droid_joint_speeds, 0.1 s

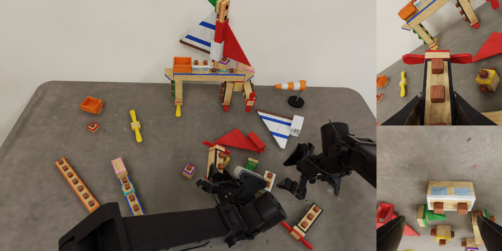R joints -6 99 68 -43 -26 113, 370 -267 75, 26 41 -87, -89 46 -4, 75. L joints -67 124 90 -18 -72 -14, 345 -69 139, 94 22 -27, 2 -81 -58, 31. Camera 6 11 716, 65 0 -76, 2 -100 1

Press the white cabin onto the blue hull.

[-0.02, 0.02, 0.03, -0.05, 0.03, -0.03, 0.14, 0.00, 0.00, 0.00, 0.00, 0.00, 0.00, 1.00]
